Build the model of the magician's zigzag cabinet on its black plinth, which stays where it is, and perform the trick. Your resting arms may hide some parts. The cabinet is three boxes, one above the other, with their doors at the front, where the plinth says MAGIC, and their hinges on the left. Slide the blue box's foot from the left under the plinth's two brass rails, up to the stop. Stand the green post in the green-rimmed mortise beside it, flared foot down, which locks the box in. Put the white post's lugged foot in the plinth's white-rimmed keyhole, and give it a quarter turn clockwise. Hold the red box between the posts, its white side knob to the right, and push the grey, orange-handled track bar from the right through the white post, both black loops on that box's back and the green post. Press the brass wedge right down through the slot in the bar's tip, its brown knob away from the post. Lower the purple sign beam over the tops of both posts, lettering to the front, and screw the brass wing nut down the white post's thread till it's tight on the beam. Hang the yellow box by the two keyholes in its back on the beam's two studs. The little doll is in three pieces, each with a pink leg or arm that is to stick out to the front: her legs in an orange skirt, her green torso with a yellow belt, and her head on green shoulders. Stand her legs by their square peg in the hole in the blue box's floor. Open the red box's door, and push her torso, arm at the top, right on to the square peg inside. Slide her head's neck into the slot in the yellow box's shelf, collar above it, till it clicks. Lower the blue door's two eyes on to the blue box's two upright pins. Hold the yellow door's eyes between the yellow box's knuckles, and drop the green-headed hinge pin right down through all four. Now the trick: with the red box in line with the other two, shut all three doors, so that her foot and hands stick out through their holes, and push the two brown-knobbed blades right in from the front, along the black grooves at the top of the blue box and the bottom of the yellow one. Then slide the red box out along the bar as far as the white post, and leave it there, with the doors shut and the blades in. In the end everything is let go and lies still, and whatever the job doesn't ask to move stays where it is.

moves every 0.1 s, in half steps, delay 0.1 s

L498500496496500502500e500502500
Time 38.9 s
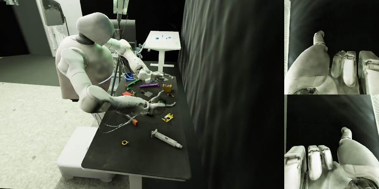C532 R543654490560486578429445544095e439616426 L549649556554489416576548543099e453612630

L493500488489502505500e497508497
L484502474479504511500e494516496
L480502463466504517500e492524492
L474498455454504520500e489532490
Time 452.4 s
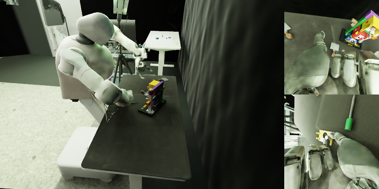C532 R465699549540551576585509449015e454617444 L513659593577540451438532429092e427583654

R501490497500500500514
R493468479500502500507
R481446460
R491468474
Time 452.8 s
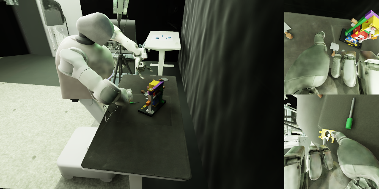C532 R463693546541550576585509449026e454614441 L513659593577540451438532429092e427583654

R499494492
R499500498
hold
hold
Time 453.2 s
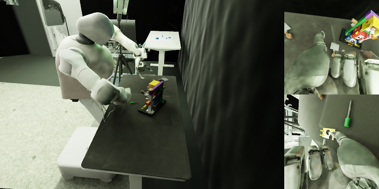C532 R462691544541550576585509448026e452612437 L513659593577540451438532429092e427583654

R500500504e498504501
R502496514502506499500e490518498
R507492525504516500500e478534494
R515488529503524503500e466548493
R521488523502530504500e457554491
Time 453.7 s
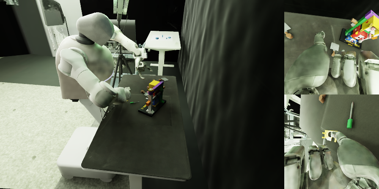C532 R463689548547549573581510442026e448617436 L513659593577540451438532429092e427583654

R529492511500534504500e447556488
R530498493497538508500e440556487
R532504477492538512500e435550487
R529514461489536516500e435542487
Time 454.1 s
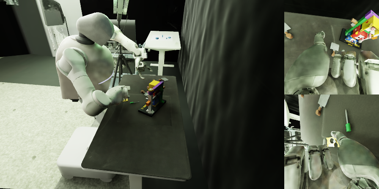C532 R470688548562553558562512422026e437629434 L513659593577540451438532429092e427583654

R522520451487534515500e438532488
R515520450486528513500e447524488
R509516457490520511500e459516492
R503512472494512507500e476508495
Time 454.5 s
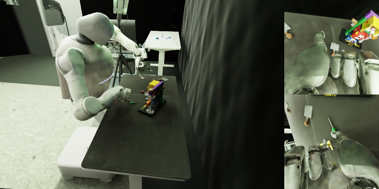C532 R474692538567564537541510409026e425635432 L513659593577540451438532429092e427583654

R500506491e492502497
hold
hold
hold
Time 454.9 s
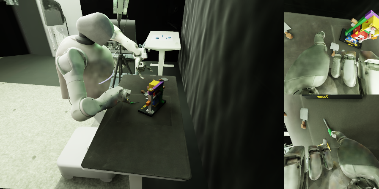C532 R474693536567566534538509408027e423636431 L513659593577540451438532429092e426583654

hold
R507510501499500503500
R513520501500498504500
R512516501500496504500
R511514504
R509516505
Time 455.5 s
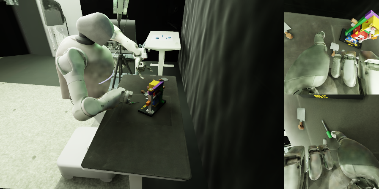C532 R477696536565568534538509408027e424637433 L513659593577540451438532429092e426583654

R507516506
R506510504e491514510
R502502504e490510507
hold
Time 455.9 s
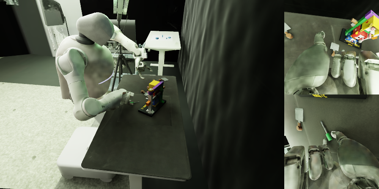C532 R478699537565568534538509408027e424639435 L513659593577540451438532429092e426583654

R498506501500500500494
R498512501500500500494
R498508501500500500476
R498502501500500500479
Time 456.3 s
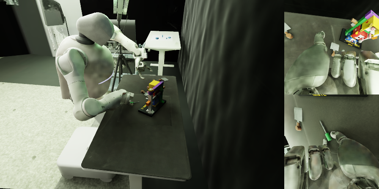C532 R478700537565568534538510408018e424639436 L513659593577540451438532429092e426583654

R500500500500500500491
R500500500500500500491
R501500502500500500491
R500470500
R500440500
R502462499
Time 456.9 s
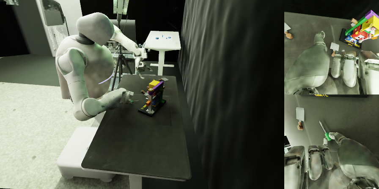C532 R477696538564569534538510408012e424639435 L513659593577540451438532429092e426583654

R502492499
hold
hold
R504494500500498496491e502498499
R523480503501496487491e511494500
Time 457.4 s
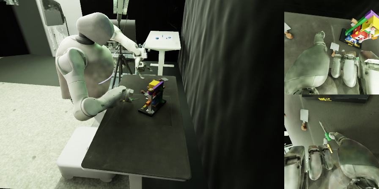C532 R478693537565568534538509408012e425638434 L513659593577540451438532429092e426583654

R547458508500494476491e520490500
R566434511501490462491e529484501
R578412514501486452491e535478500
R584394518498484446491e542472501
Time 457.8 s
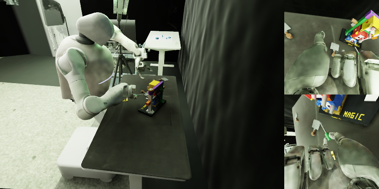C532 R490681539577552538545500411012e430635434 L513659593577540451438532429092e426583654

R584374522497482438491e546466502
R576360524496480432491e546460502
R566348526493476429491e548452501
R552344525490476428491e546448502
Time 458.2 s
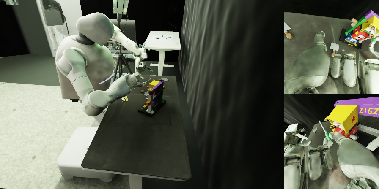C532 R508652544586512549551473418012e439627434 L513659593577540451438532429092e426583654

R537340525488476427491e544444500
R522346525482476429491e540440502
R510354524481478432491e538438503
R501362523479480433491e532436503
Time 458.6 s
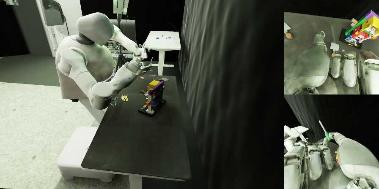C532 R515617549571474565539439432012e448614434 L513659593577540451438532429092e426583654

R492376521477484438491e528438503
R486392517478488444491e520442502
R484408514478490449491e516446502
R485426511482492458491e512454501
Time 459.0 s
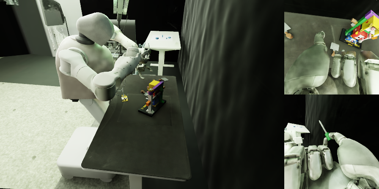C532 R513591553547458578512416447012e454602435 L513659593577540451438532429092e426583654

R487440510486494467491e508464503
R490458507488496477491e505474502
R493476503494498485491e503484501
R498492501498500495491e500494500
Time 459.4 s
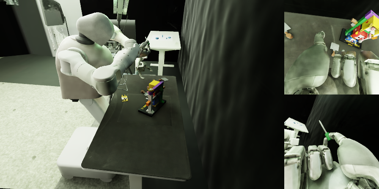C532 R510579555534457584494410456012e455594435 L513659593577540451438532429092e426583654

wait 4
Re500500500
R501502502498500496491e501500502
R503504503496500491491e501498502
R505504502494500485491e501496502
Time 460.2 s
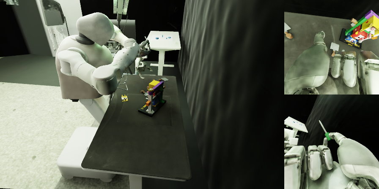C532 R510579555533457584491410458012e455594435 L513659593577540451438532429092e426583654

R506504504492500482491e502496504
R507506506491500480491e503496503
R505508507489498474491e503496503
R505512507485498471491e503494503
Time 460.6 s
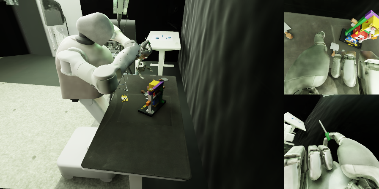C532 R511580556527458587478410464012e456593436 L513659593577540451438532429092e426583654

R506514508485498470491e504494505
R504516509482496469491e504492505
R502520510478494466491e504492505
R500524511478494464491e504492505
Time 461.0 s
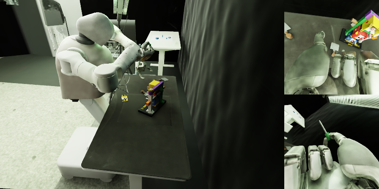C532 R512583558516465592457413475012e457591437 L513659593577540451438532429092e426583654

R500530511475492463491e504492505
R500532509472490462491e504490505
R500538509472490460491e504490505
R499542507470490461491e505490507
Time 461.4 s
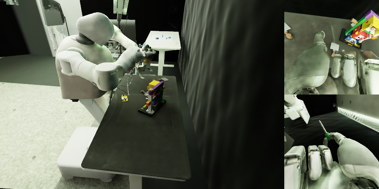C532 R512590560502481598435425487012e458589438 L513659593577540451438532429092e426583654

R498546505468490462491e504490505
R502550504465490461491e505490507
R503554501463490461491e505490507
R503556497462490464491e502490505
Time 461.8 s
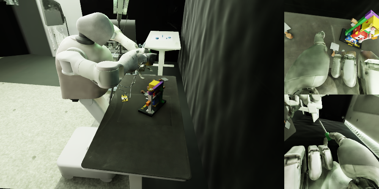C532 R512601561493508599416446498012e458587439 L513659593577540451438532429092e426583654

R505556491463490466491e502492505
R508556488463490466491e502492505
R511556484464490468491e502490505
R512552484465490470491e502490505
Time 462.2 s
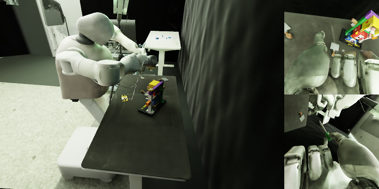C532 R514614559492537593404471503012e459585440 L513659593577540451438532429092e426583654

R514548481466492471491e502492505
R515546478468494472491e502494504
R515542478469494474491e502494504
R515536480473494477491e502494504
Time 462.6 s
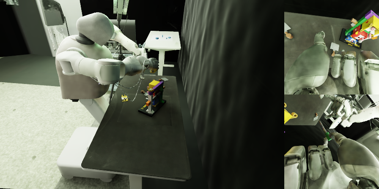C532 R517624555498560580400493502012e459583441 L513659593577540451438532429092e426583654

R514530481477494482491e502494504
R512526482480496485491e501494502
R511520484484496488491e501496502
R507514490487498490491e501498502
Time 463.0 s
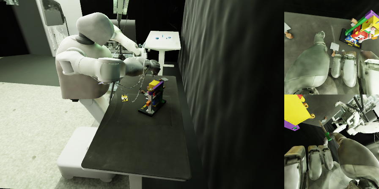C532 R520631550504572569400507499012e460582441 L513659593577540451438532429092e426583654

R504508494493498494491e501498502
R501504497e500500500
hold
hold
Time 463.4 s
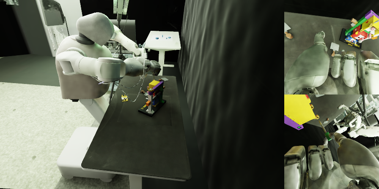C532 R521632549506575566401510497012e460582442 L513659593577540451438532429092e426583654

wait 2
L501500502e500500500
L502502505505502496500e500500500
L506506508509504492500e500500500
L510506513514504487500e500500500
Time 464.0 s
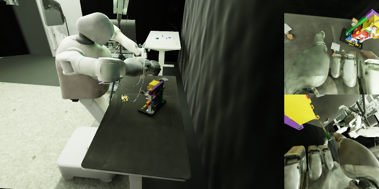C532 R521632549506575566401510497012e460582442 L513660594577540451437535430092e426583654

L512508517517506484500e498500501
L513508520520510480500e500500500
L517506523525512478500e500498500
L520504526526512475500e500498500
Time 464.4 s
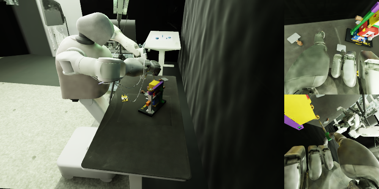C532 R521632549506575566401510497012e460582442 L516661598579537451439553441092e426583654

L522502525529514472500e498498501
L525498526530516469500e498500501
L528492525531518467500e498498501
L527490523533520466500e500498500
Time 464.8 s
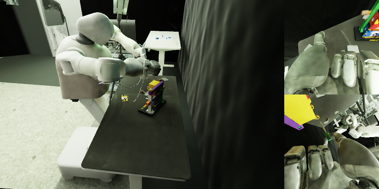C532 R521632549506575566401510497012e460582442 L522660604581530449448577462092e426583654

L528486518532524464500e500498500
L529482516532524464500e498498501
L526478510533526461500e498498501
L524474505533528461500e498498501
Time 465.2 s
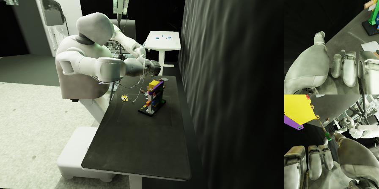C532 R521632549506575566401510497012e460582442 L528656607578522442468595493092e426582654

L520472500532528464500e498498501
L515472495530530465500e498498501
L513474490530532465500e498500501
L509476485529534466500e500500500
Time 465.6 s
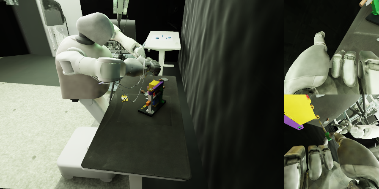C532 R521632549506575566401510497012e460582442 L532649606569517429498598521092e426582654

L503478481528534468500e498498501
L498478481528532470500e498498501
L496482480527532473500e498498501
L493486479525532476500e500500500
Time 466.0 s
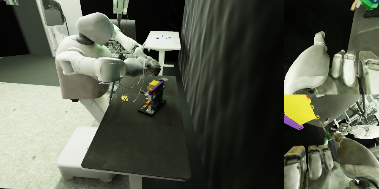C532 R521632549506575566401510497012e460582442 L532644601553519417528588539092e425582654

L489490479523532477500e500500500
L487494480522530480500e500498500
L486496482519526483500e500498500
L486498484518524486500e498500501
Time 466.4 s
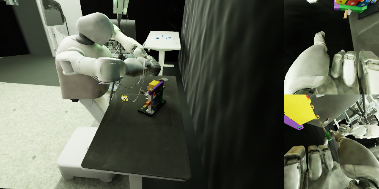C532 R521632549506575566401510497012e460582442 L529642596536527411551574543092e425581654

L487500486515522489500e500500500
L487502490511518491500e500500500
L490502493509514492500e498500501
L493502494508510494500e500500500
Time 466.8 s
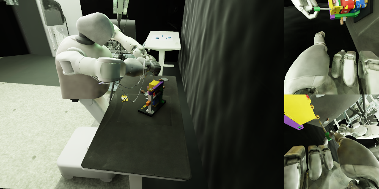C532 R521632549506575566401510497012e460582442 L526643593525534409564564542092e425581655

L497500497505506498500e500498500
Le500500500
hold
hold
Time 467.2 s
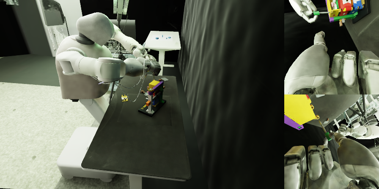C532 R521632549506575566401510497012e460582442 L525642592522536410567562541092e425581655

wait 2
L499502498e500500500
L497504493503504497500e502500499
L494508485508510494500e505502498
L490512476510514493500e510502498
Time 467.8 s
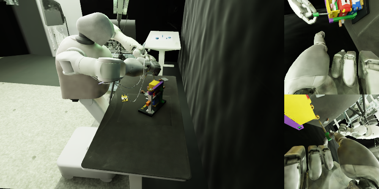C532 R521632549506575566401510497012e460582442 L524643591521538410569560541092e426581654

L486516469513520490500e515502495
L484518463516524486500e517502495
L479522457518528486500e519504494
L476526454520532485500e523506492
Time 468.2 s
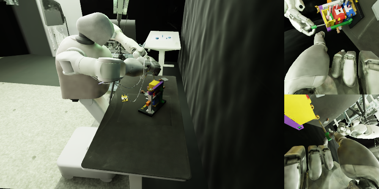C532 R521632549506575566401510497012e460582442 L521647584510547412580549535092e429582653

L469528450520536485500e524506490
L463530446519540483500e526508489
L458532444520544480500e527508488
L453536442520548480500e529510485
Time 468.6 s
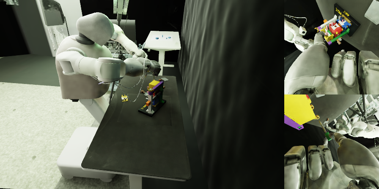C532 R521632549506575566401510497012e460582442 L513654573493560420593533517092e434583651

L449538444520548480500e529512485
L444540446519550479500e529512485
L440540448517552479500e528514484
L438540453517554479500e528516484
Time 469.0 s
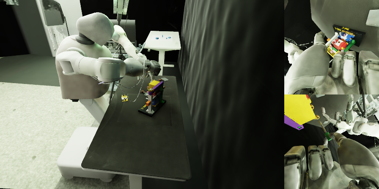C532 R521632549506575566401510497012e460582442 L500663562476574437597517484092e440586648

L436542458515554480500e525516482
L436542463514554481500e525518482
L435540467514554481500e524518481
L437538471514552481500e522516481
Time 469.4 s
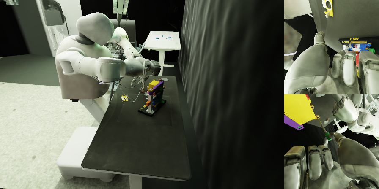C532 R521632549506575566401510497012e460582442 L486673554467585459584507447092e445589644

L441538475512550482500e522518481
L446536482510548483500e520518480
L450534485510544483500e518518481
L455530487509542485500e516518482
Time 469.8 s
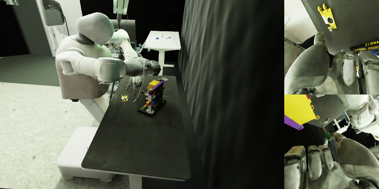C532 R521632549506575566401510497012e460582442 L473681551469593480560503420092e450593640

L460526489507540486500e514516483
L468524492505534487500e513514485
L473520494506528489500e510514487
L478518494505524491500e509512490
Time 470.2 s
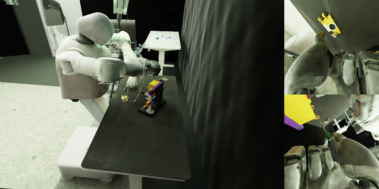C532 R521632549506575566401510497012e460582442 L466688550476597493536503407092e453596637

L481514495503520492500e507510490
L488508497502514495500e504506494
L492504497501508497500e503504497
L497502499e501502497
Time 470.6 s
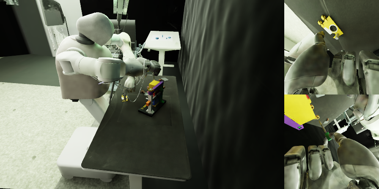C532 R521632549506575566401510497012e460582442 L463690550481598499523503403092e454598636

hold
hold
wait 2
L496512500498500501460
L493524499498502501460
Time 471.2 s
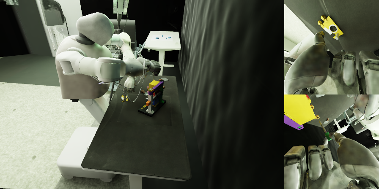C532 R521632549506575566401510497012e460582442 L462691550481598499523503403081e454598635

L495520498500502500461
L497518497500500500477
L497520499500500500493e515494485
L497520499e519492483
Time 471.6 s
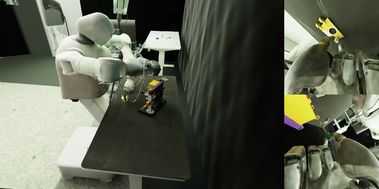C532 R521632549506575566401510497012e460582442 L461696550481598499522503403027e455600634

L499512498
L499504498
hold
L497504497498500501492
